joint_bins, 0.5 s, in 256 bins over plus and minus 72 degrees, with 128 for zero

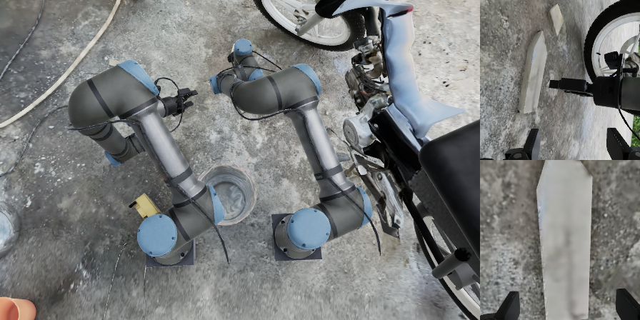R joints -69 -164 -63 -44 91 4, 767 -68 107, 0 0 -100, 28 -96 0, 88. L joints -60 -148 -118 4 29 -11, 622 153 273, 52 -71 -47, 28 -38 88, 64. Camera -118 -3 1587, 32 -3 -95, -4 -100 1

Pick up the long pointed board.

128 124 130 129 128 128 255 128 128 128 128 128 128 187
